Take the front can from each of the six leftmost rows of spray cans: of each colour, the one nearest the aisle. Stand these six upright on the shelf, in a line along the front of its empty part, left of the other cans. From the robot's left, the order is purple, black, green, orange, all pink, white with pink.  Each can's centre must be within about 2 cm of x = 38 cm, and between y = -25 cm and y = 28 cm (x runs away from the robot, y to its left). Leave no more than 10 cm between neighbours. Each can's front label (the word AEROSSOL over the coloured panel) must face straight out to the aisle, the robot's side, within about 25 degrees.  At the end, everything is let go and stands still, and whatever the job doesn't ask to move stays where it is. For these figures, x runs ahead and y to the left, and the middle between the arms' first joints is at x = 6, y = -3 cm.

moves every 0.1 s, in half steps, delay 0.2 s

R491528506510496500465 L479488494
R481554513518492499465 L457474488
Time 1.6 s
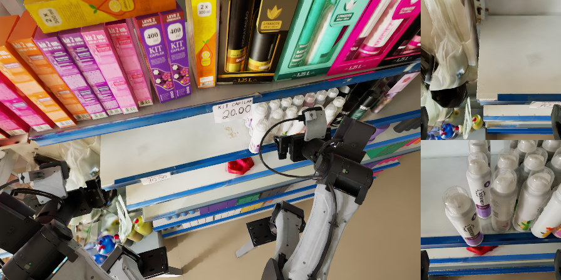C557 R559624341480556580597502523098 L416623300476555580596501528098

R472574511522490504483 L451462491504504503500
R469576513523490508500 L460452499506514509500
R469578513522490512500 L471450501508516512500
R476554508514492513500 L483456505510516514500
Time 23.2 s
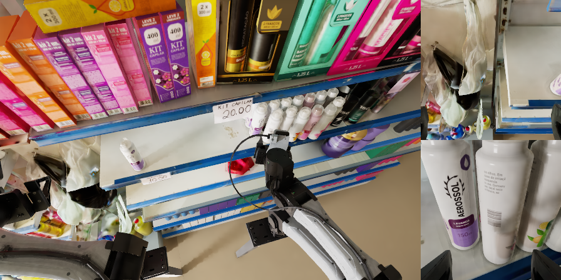C557 R553652356511527596599499488062 L394612294477555580596500528098

R513508531496512497495
R509510528494510497500
R507496530500508500500
R509494530498510500500
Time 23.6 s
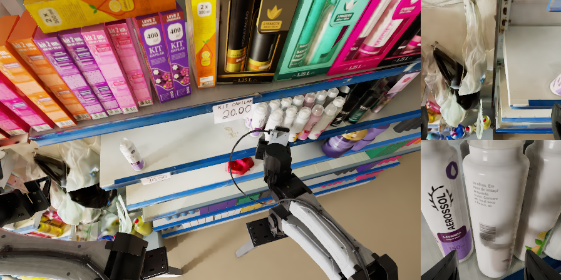C557 R555653360516526595599500483052 L394612294477555580596500528098

R506490521
R502478521504504503500
R502468523508506503500
R502468525508504503500
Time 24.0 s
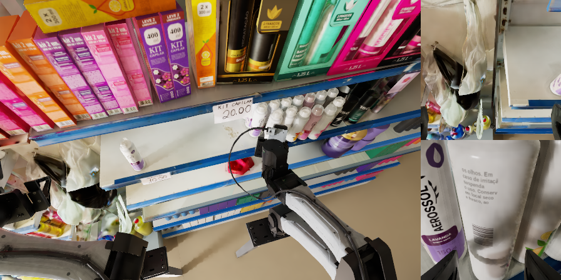C557 R556656364520529593598497479052 L394612294477555580596500528098

R502472525506506503500
R504470525506506503500
R502470525506504503500
R501470518508504503500
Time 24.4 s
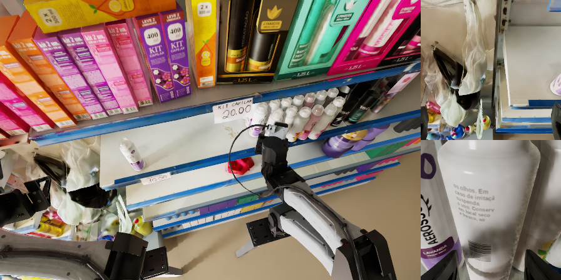C557 R557656367523529593597498477052 L394612294477555580596500528098

R498472514508502503500
R498470510508502503500
R498474510
R498474510
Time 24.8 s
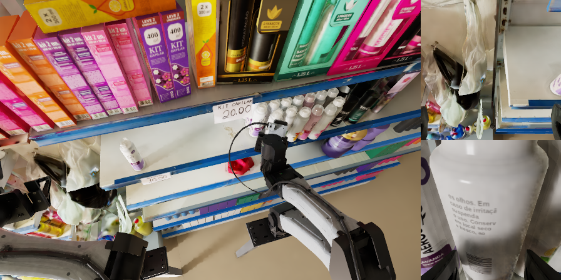C557 R558656368524529593597498476052 L394612294477555580596500528098

R498474510
R499476508
R499484504
R500494502
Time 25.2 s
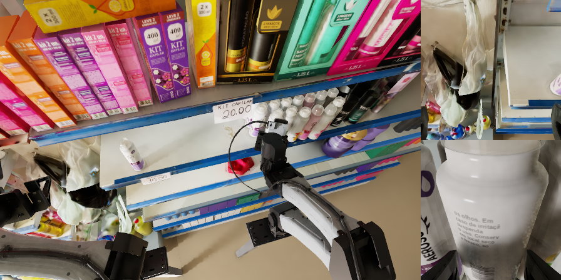C557 R557654369523527593597499476052 L394612294477555580596500528098

hold
hold
hold
hold
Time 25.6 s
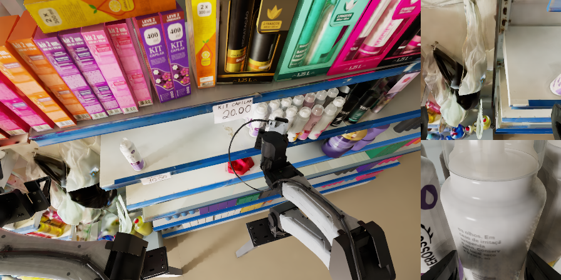C557 R557653369524527593597499475052 L394612294477555580596500528098

hold
hold
R500500500500500500460
R500500500500500500460
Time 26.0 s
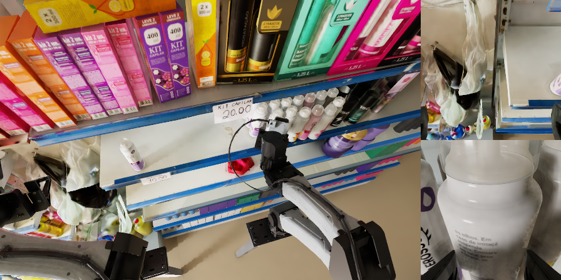C557 R558653369525527593597499475052 L394612294477555580596500528098

R500500500500500500460
R500500500500500500460
R500500500500500500460
R500494498
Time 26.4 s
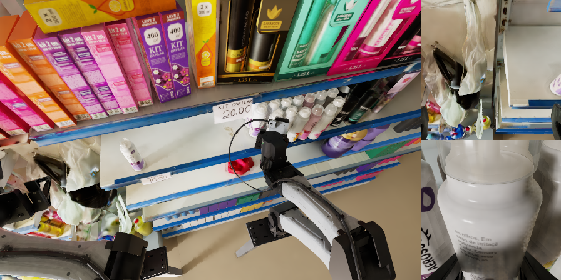C557 R558653369525527593597499475044 L394612294477555580596500528098

R499488496
R499480494
R497474491
R491474484504502501490
R484476475506504501490
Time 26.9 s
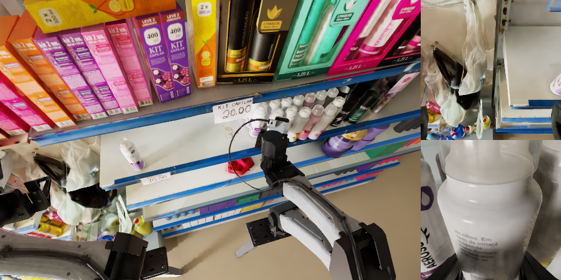C557 R558653368525529592597498474044 L394612294477555580596500528098

R476482465506510501490
R473484459506516501490
R467482460508520503490
R463478465509526506490
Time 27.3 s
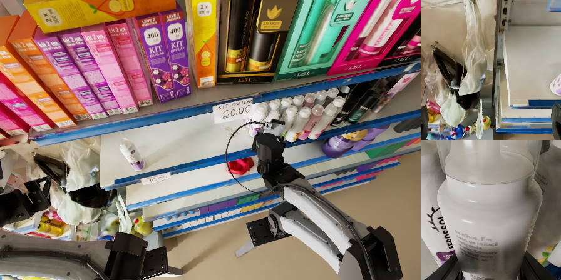C557 R553652364524530592597496476044 L394612294477555580596500528098

R454478474511528506490
R447478478513528506490
R440478483517526509490
R435474489520524514490
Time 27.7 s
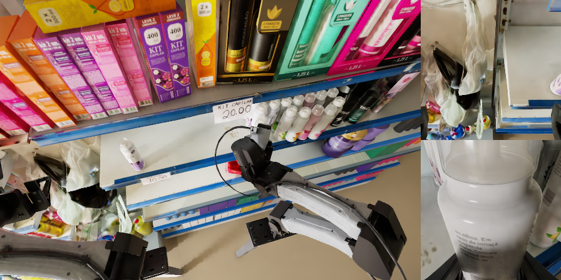C557 R542652359529532590596491472044 L394612294477555580596500528098

R454476496523520518490
R451474500525518521490
R448478497520514516490
R439482499518510513490
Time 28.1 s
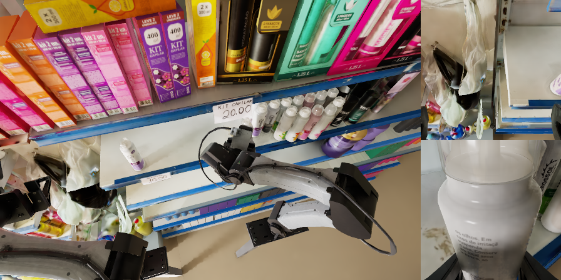C557 R531652357536532588593489466044 L394612294477555580596500528098

R445486500520510516490
R455488502518508513490
R459490501518506511490
R471490501515504507490
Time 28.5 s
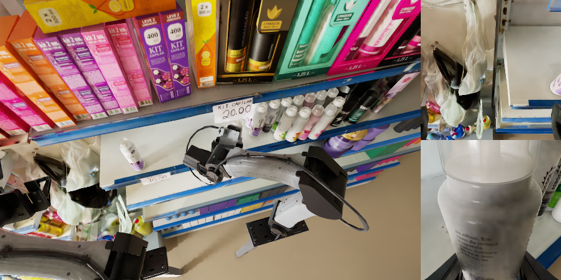C557 R520651357539531587592494461044 L394612294477555580596500528098

R476488500513504504490
R480488500512502502490
R480490500512502500490
R486490500511500498490
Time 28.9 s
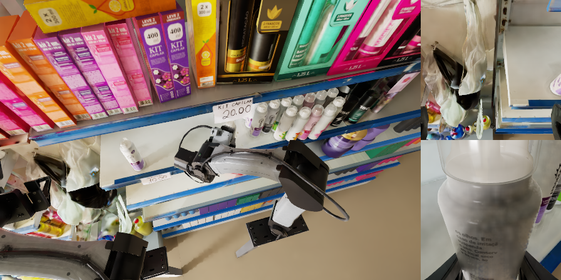C557 R516652356540531586591497458044 L394612294477555580596500528098

R490496500511500498490
R496500501509498497490
R498504502507498495490
R502500500506498491490
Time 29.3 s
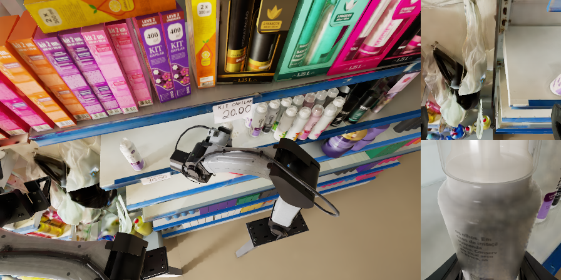C557 R514652356541530586590500457044 L394612294477555580596500528098

R504500499506498489490
R504498499506498489490
R504498499506498491490
R504498499504498490490
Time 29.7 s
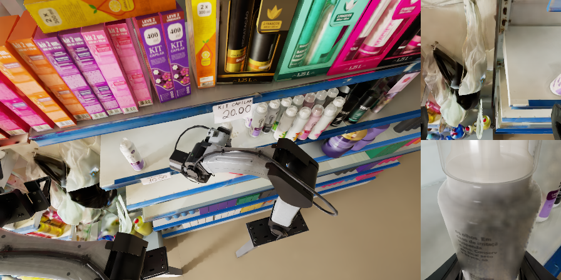C557 R513653357541530586590501457044 L394612294477555580596500528098

R505498497504498490490
R504498499504498490490
R504500499503498492490
R506500499503498494490
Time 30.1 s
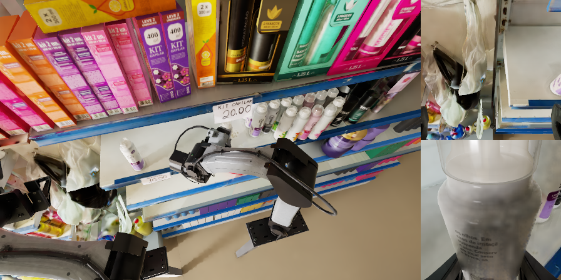C557 R513653357541529587590501457044 L394612294477555580596500528098

R505502497
R502502498
hold
hold
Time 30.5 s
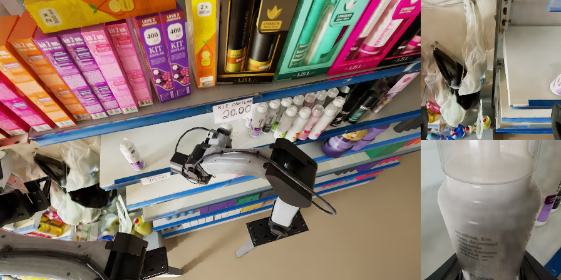C557 R514653356541526587591499458044 L394612294477555580596500528098

hold
hold
hold
R500498500500500502539
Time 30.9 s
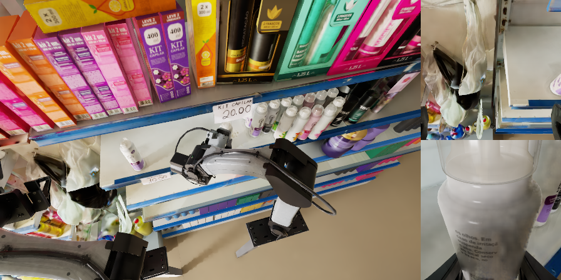C557 R514653356541526588591498458044 L394612294477555580596500528098

R502498500500500502539
R502498498498502502531
hold
hold
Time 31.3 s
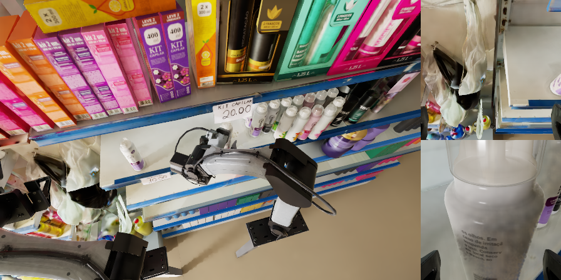C557 R514652357541525588591498459081 L394612294477555580596500528098

R498502500499502506500
hold
R498500500497484504500
R498500502498468502500
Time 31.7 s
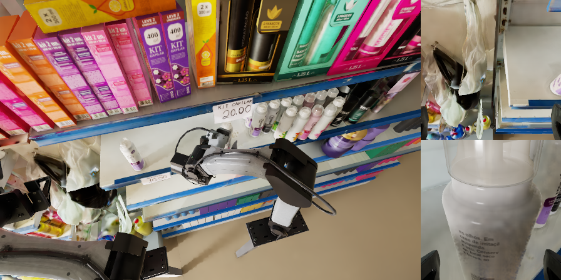C557 R514652356541525588591498458081 L394612294477555580596500528098

R513496496493454483500
R521504494488448455500
R517522493484444442500
R511530498486444443500
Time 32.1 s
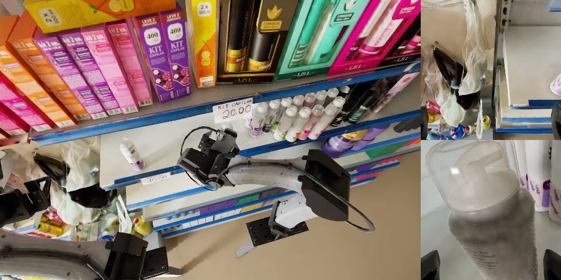C557 R512649357522524595593524473081 L394612294477555580596500528098

R502532500488440451500
R494530499491438460500
R488530498494436466500
R480526497495436473500
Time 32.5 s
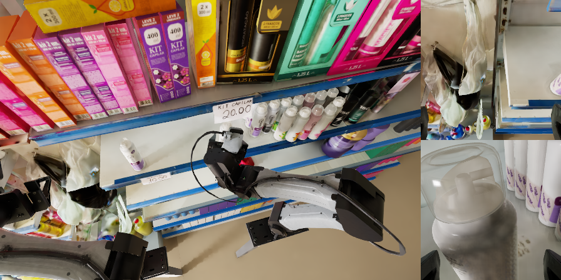C557 R515649357501523597599512496081 L394612294477555580596500528098

R476526496496434477500
R473524493497432483500
R471524491498430486500
R466522488498428487500
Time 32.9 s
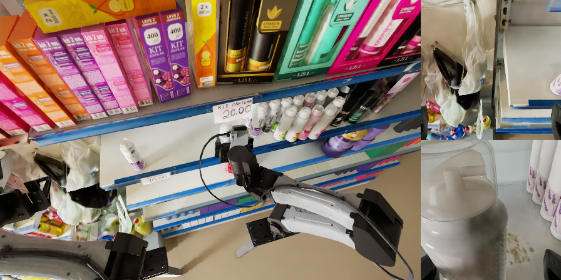C557 R516650358479524595598504521081 L394612294477555580596500528098

R462520483498426489500
R461520479499426492500
R462520475499424494500
R462522473499424494500
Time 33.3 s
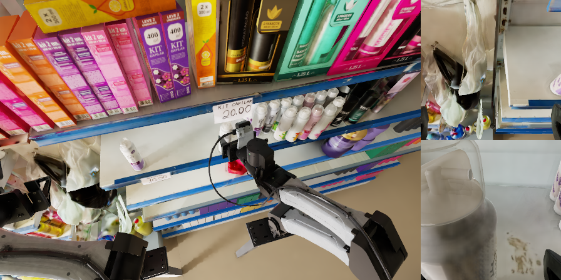C557 R516650360454526585588501548081 L394612294477555580596500528098

R462518471499424496500
R464508471502424498500
R464492473506424501500
R466480476510424504500
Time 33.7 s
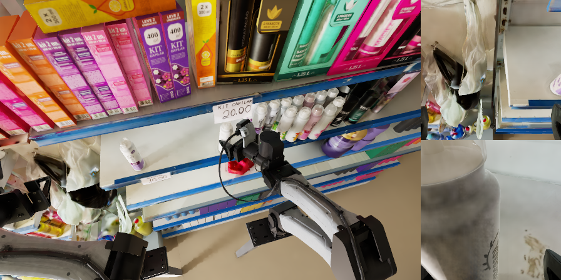C557 R515655360435530570574502568081 L394612294477555580596500528098

R470478474510426504500
R476482475509426506500
R478478476513428506500
R481476478515430509500
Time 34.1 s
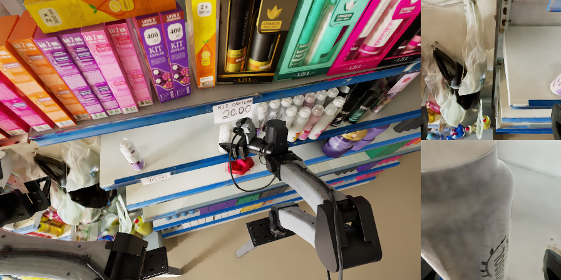C557 R513655359417532547551505586081 L394612294477555580596500528098

R485472481521446510500
R488470490524464512500
R492474490521478510500
R495484493511486508500
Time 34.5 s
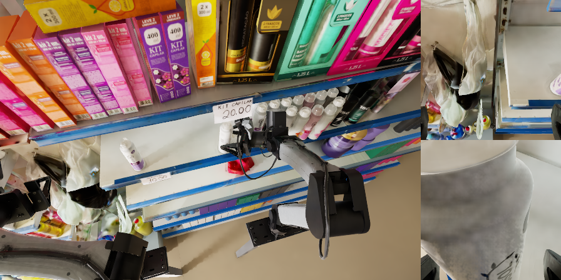C557 R511655357408532522526507596081 L394612294477555580596500528098

R498488498507490507500
R498490498505492507500
R498492500503494505500
R498494500
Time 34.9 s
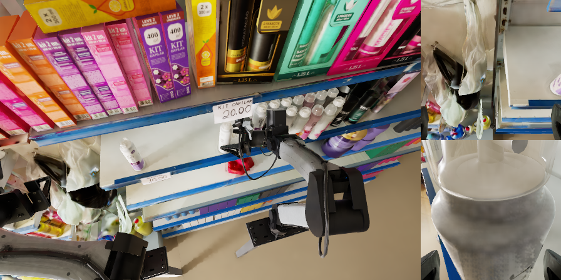C557 R510653356406528519520503598081 L394612294477555580596500528098

R500496502
hold
hold
hold
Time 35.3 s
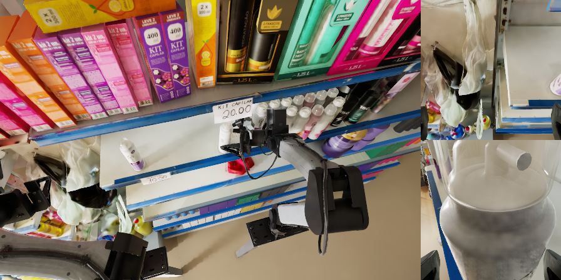C557 R510652356405526517518501598081 L394612294477555580596500528098

hold
R500500500500502500460
R500500500500502500460
R500502500498502500460
R500504498498500500460
